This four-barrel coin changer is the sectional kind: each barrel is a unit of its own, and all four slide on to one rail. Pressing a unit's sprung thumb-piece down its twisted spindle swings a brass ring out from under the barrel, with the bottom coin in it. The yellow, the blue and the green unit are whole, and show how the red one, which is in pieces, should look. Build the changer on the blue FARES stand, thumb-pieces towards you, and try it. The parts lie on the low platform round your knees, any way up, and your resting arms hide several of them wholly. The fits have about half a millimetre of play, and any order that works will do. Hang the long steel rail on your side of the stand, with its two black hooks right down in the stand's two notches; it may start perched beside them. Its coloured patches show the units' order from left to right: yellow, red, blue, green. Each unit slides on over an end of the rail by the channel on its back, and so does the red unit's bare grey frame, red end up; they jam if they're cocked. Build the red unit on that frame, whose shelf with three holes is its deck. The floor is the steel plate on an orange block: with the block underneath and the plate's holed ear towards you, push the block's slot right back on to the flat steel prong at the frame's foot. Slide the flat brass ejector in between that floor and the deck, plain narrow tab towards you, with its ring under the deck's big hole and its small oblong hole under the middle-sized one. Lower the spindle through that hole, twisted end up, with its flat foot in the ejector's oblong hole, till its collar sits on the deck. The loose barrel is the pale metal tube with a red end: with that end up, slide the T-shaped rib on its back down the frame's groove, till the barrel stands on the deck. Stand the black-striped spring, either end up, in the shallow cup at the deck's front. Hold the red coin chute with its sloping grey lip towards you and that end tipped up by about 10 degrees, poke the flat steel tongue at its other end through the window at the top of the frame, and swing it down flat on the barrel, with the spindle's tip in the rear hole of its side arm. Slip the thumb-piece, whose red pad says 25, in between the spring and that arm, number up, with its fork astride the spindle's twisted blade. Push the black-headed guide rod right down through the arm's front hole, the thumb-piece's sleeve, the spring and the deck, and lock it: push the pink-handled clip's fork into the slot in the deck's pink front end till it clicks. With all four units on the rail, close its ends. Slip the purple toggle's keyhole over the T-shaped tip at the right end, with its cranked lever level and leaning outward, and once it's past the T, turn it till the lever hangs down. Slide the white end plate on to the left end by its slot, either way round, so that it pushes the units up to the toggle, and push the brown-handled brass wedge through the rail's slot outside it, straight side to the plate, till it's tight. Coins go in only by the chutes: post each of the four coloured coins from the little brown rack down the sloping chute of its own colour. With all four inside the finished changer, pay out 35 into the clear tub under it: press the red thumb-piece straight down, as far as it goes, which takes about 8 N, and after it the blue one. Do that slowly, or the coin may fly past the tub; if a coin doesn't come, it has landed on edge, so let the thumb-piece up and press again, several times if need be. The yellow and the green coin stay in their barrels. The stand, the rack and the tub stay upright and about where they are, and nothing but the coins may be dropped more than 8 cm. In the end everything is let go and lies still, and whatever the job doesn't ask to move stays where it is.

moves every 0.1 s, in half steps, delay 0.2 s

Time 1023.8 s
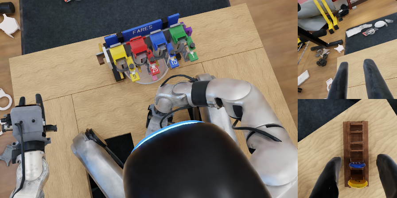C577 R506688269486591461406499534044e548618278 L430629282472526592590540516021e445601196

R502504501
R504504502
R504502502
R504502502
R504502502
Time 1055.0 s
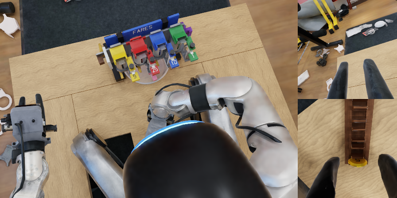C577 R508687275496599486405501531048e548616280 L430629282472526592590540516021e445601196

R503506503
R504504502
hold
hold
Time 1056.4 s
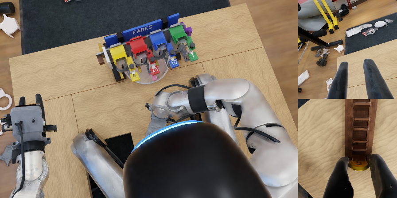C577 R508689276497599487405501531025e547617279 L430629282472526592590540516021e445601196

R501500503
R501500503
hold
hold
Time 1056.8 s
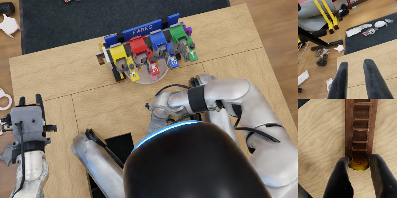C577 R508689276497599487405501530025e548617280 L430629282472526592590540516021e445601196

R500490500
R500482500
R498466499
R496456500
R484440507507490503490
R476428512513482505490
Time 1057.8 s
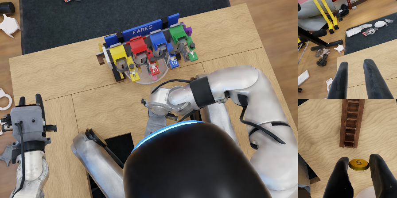C577 R504673279496600497401496516025e547608284 L430629282472526592590540516021e445601196

R466448521528468505490
R466448521530468506490
R466446519530468506490
R465444518532468507490
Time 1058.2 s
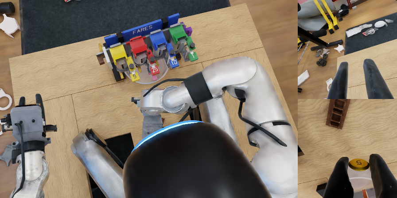C577 R498663284491598515401492493025e543602286 L430629282472526592590540516021e445601196

R465440516532470507490
R465440516534472507490
R465438516534474507490
R465436516536476508490
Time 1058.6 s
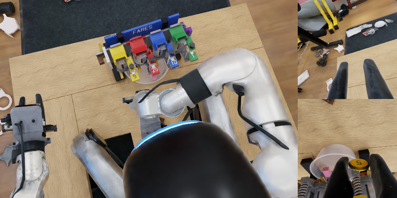C577 R492653287483593532404492473025e540596287 L430629282472526592590540516021e445601196

R466436521537478509490
R467436523539480510490
R470446537537492509490
R475456546535500510490e481472494
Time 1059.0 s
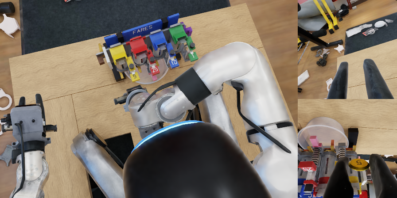C577 R487643291475584549409496459025e537590287 L430629282472526592590540516021e445601196

R480466548529504510490e483478495
R487476547522508509490
R491484537517508507490
R491484533515508506490
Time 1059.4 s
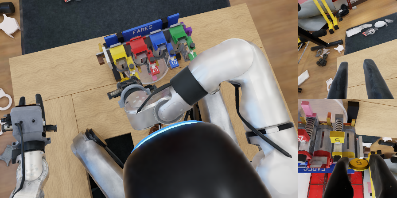C577 R484639297473575560409499459025e535587286 L430629282472526592590540516021e445601196

R492486529513506505490
R493486527513506505490
R492486525512504507490
R493486523510504506490
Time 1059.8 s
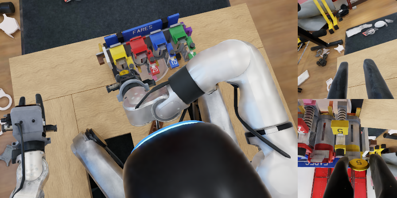C577 R484638301474570566407500463025e534587286 L430629282472526592590540516021e445601196

R493486523510504506490e491488496
R495488517509504504490e491488496
R497492512506504502490
R499494508
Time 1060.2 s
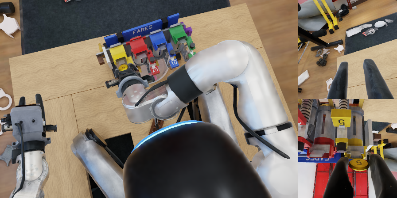C577 R483637304473566570407501464025e533587286 L430629282472526592590540516021e445601196

R497492507
R496492505
R496492505
R496492505
R496492505
R496492505
R497492503
R497494501
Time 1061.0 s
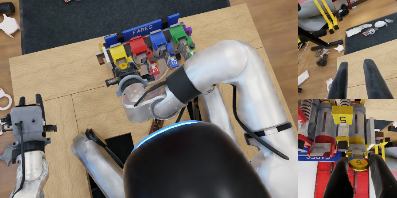C577 R483637305474566571406501465025e533586286 L430629282472526592590540516021e445601196

R497496501
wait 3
R497502503
R495508507497500501490
R495512511
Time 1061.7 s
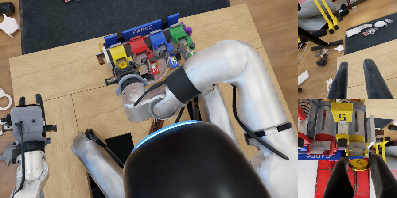C577 R483637305474565571406500465025e533586286 L430629282472526592590540516021e445601196

R498514510
R498510506
R499506502
R502506501
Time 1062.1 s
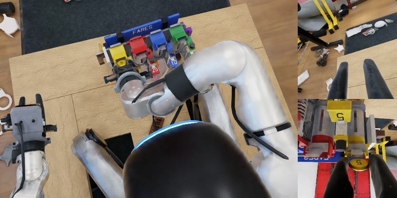C577 R482638307474566571406500465025e533587286 L430629282472526592590540516021e445601196

R503504499
R503504499
R503504499
R503504499
R503504499
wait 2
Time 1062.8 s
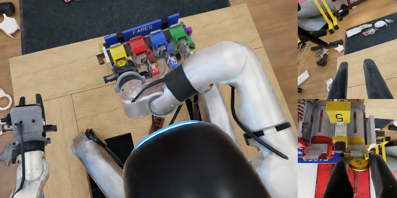C577 R482638307474566570406500465025e533587286 L430629282472526592590540516021e445601196

hold
R502502501499498502490
hold
hold
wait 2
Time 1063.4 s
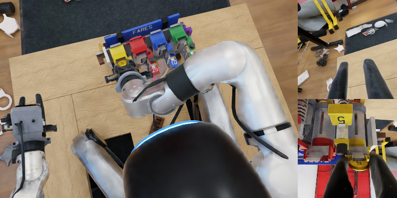C577 R483639307473566570406499465025e533587286 L430629282472526592590540516021e445601196

hold
R498502504
R498504506
R497504507
R497506507
R497508507
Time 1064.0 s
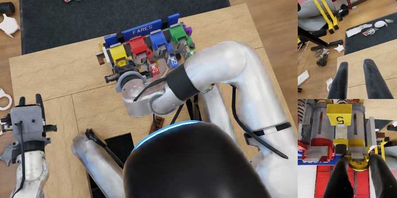C577 R482639307472566570407499464025e533588286 L430629282472526592590540516021e445601196

R498508506
R498506504
hold
R500500500
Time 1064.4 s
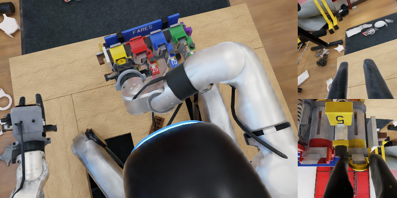C577 R482640308472566570407499464025e533588286 L430629282472526592590540516021e445601196

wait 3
R499500502
R498500504
R498498506
R497498507
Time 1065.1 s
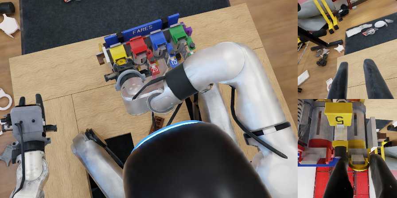C577 R482640308472566570407499464025e533588286 L430629282472526592590540516021e445601196

R498498506
R498500506
R500500504
R500500504
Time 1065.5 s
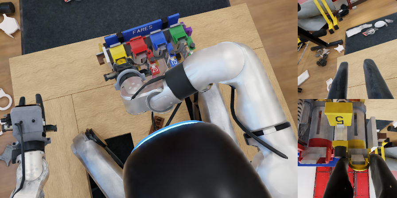C577 R482640309473566570407499464025e533588286 L430629282472526592590540516021e445601196

R498500504
R498500504
R500500504
R500500504
R499500502
R500500500
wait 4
R500500500502500501514
R500500500502500501509
R502502501502500501506
R503502503
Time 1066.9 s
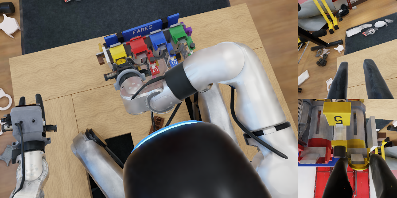C577 R481639308471566570407498464034e533588286 L430629282472526592590540516021e445601196

R503502503
R503502503
R504502502
R504502502
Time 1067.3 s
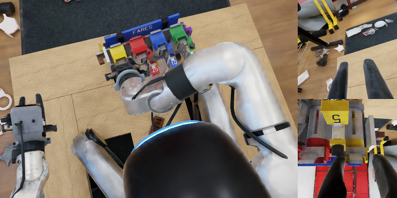C577 R481639308471565570407498464034e533588286 L430629282472526592590540516021e445601196

R504502502
R504502502
R504502502
R504502502
R504502502
hold
R505498498
R507494494
R508488486
R502482479
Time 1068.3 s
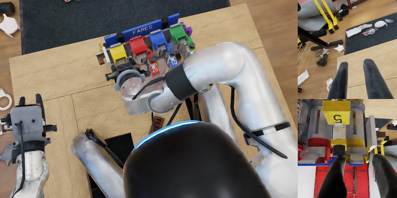C577 R482639309473565571406499465033e533588286 L430629282472526592590540516021e445601196

R505468467499498502467
R508460460499498502467
R503468467498496504482
R497484481
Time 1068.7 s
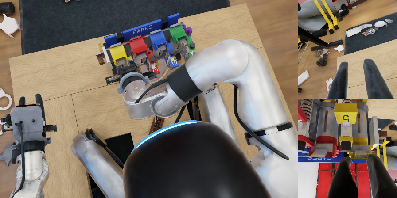C577 R485635304474566571406500466000e534586286 L430629282472526592590540516021e445601196

R494492493
R492492494
R493492495
R493492495
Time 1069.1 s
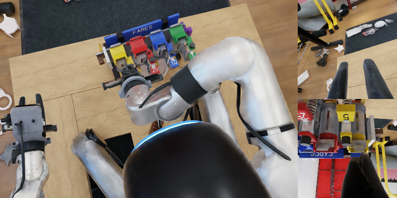C577 R485634303474566570406499465000e535584286 L430629282472526592590540516021e445601196

R492494494
R493494497
R493492497
R493494495
R493494495
R493494497
R493494497
R493494497
R493494495
R493494495
R493494495
R493494497
R494494498
R495496496
R495496496
R494496498
R494496498
R495496496
R495496496
R500498496498498499500e502500501
R507504494492498494500e514504503
R521510491482496491500e531512508
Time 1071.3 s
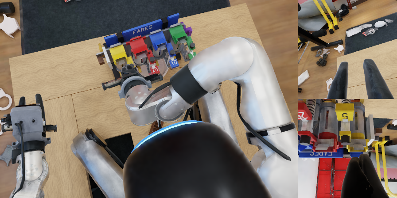C577 R485634303473566570406499465000e537585287 L430629282472526592590540516021e445601196

R534516490476496486500e547518511
R539512488474492485500e556518510
R538506485476488486500e558518506
R538498487479486489500e555514503
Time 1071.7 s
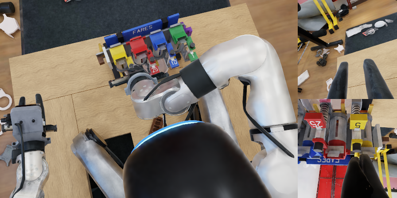C577 R493637303479577560406502465000e544587288 L430629282472526592590540516021e445601196

R531494489484486491500e545510501
R517492490491490496500e529504499
R505494489494492498500e511502500
R499496491
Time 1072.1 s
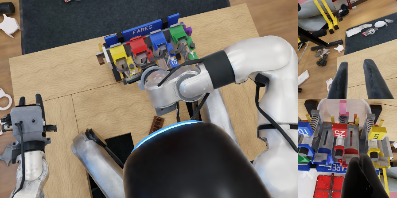C577 R498637302480582553408504460000e551589288 L430629282472526592590540516021e445601196

R499498493
R498498495
R498500495
R498500495
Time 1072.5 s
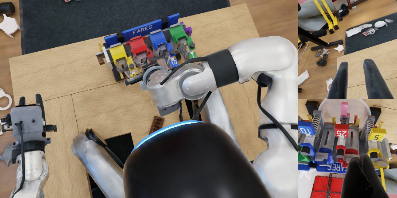C577 R499637302480583552409504459000e552589288 L430629282472526592590540516021e445601196

R498500495
R498498495
R498498495
R498500495
R497500497
R497500497
R497498497
R497498497
R497498497
R497498497
R497498497
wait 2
R500504500494500504500e507506499
R507512503485502511500e528518496
R518522509473504519500e551528491
R524520514466506525500e564530485
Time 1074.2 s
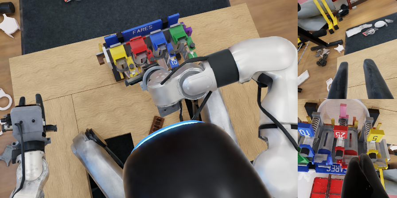C577 R499638301478585548409501459000e555591288 L430629282472526592590540516021e445601196

R524512514470506527500e561524482
R517502511478502521500e543514485
R504496506490500513500e521504491
R497494501497498507500
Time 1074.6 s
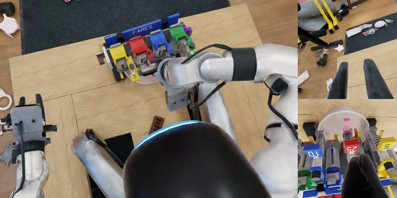C577 R505642304469589533408482465000e563595286 L430629282472526592590540516021e445601196

hold
hold
hold
hold
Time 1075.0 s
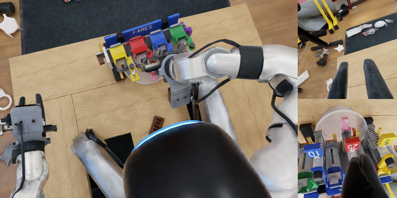C577 R504642304466589532409478465000e565596285 L430629282472526592590540516021e445601196

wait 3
R499512502
R498522506499500497500
R496530509
R498532510500500496500
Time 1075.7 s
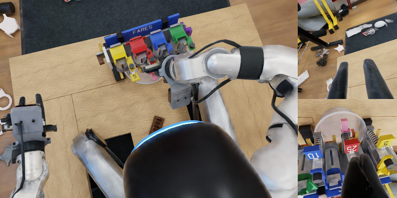C577 R504643304466589530409477465000e565596285 L430629282472526592590540516021e445601196

R501524507
R502516505
R501510503
R502510501
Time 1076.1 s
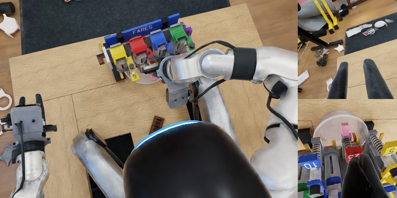C577 R504647305467589530409478465000e564598285 L430629282472526592590540516021e445601196

R502510501
R503510499499500497500
R502508501
R503508499
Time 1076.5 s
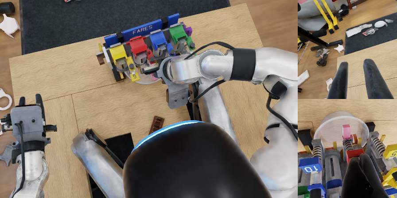C577 R504648305467590530409478465000e564598285 L430629282472526592590540516021e445601196

R501508498
R502508496
R503510497499498497500
R503512497
R503512497
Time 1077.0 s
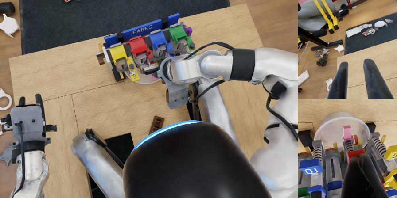C577 R504648305467590530409478466000e564599285 L430629282472526592590540516021e445601196

R505512498
R506514496
R504514495498500495500
R506514496
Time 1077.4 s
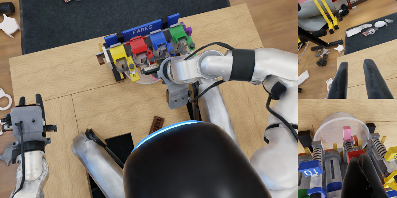C577 R504649305467590529409478465000e564599285 L430629282472526592590540516021e445601196

R506516496
R505514498
R506516496
R508516497
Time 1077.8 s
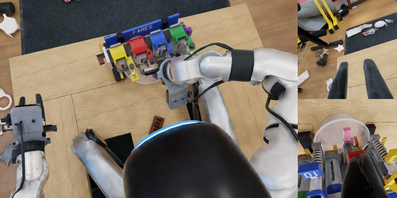C577 R504649305467590529409478465000e564599285 L430629282472526592590540516021e445601196

R508518497
R507518494
R509518495498500495500
R509518495498500495500
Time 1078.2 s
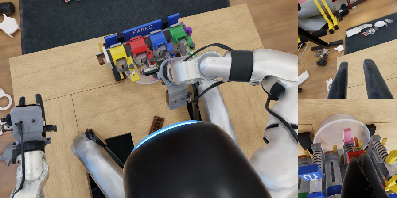C577 R504650305467590529409478465000e563599285 L430629282472526592590540516021e445601196

R509518495496498494500
R509520495498500495500
R509520493498500495500
R509518493498500495500
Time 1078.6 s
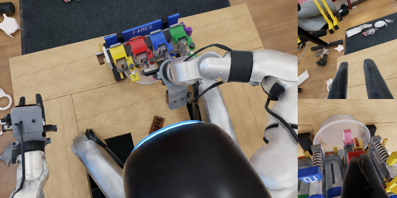C577 R504651305467590529409477466000e563600285 L430629282472526592590540516021e445601196

R507518492497498492500
R507520492497498492500
R509520493499500493500
R509518493
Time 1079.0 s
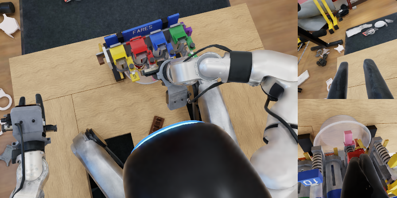C577 R504652305468590529409478466000e563600285 L430629282472526592590540516021e445601196

R509520493498498495500
R510520491496498494500
R510522491496498494500
R510522491497500492500
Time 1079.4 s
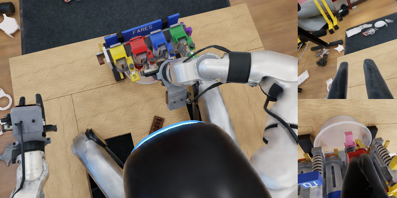C577 R504652305467590529409478466000e563601285 L430629282472526592590540516021e445601196

R510522491497500492500
R513522490497500492500
R513522490496498494500
R512520492496498494500
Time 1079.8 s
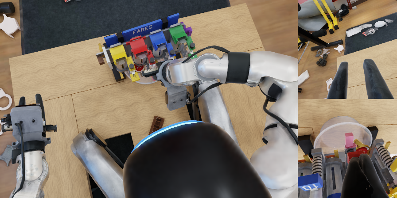C577 R504653305468590529408478466000e563601285 L430629282472526592590540516021e445601196

R512520492497498492500
R512518492499498493500
R512518492499500493500
R512518492499500493500
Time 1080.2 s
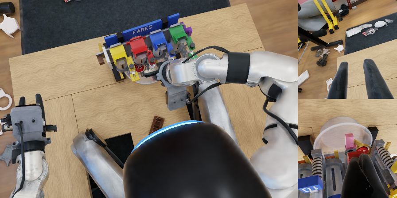C577 R504654305467590529409478466000e563601285 L430629282472526592590540516021e445601196

R512518492497500492500
R513516490497498492500
R513516490497498492500
R512516492497498492500
